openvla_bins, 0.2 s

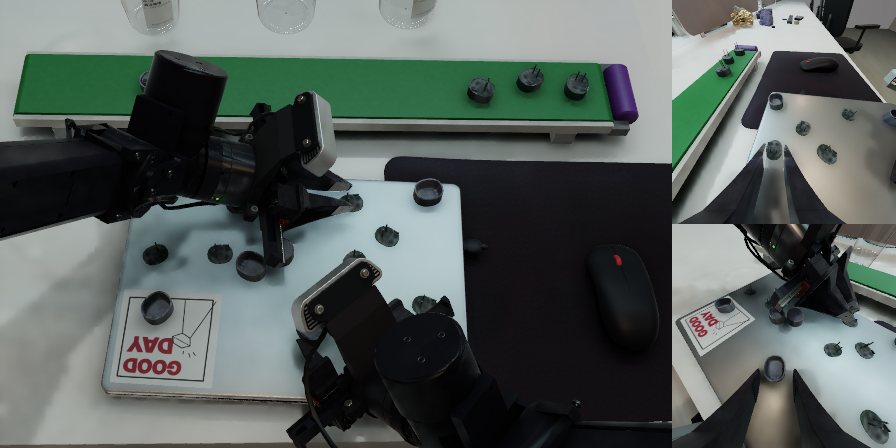R -11 98 728, -57 -28 77, 75 -56 35, 39. L 3 -27 791, 87 16 48, 12 86 -49, 22. Camera 724, 5 -48 -87

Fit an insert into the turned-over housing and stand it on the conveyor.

126 128 131 128 128 128 113 129 129 129 128 128 128 67
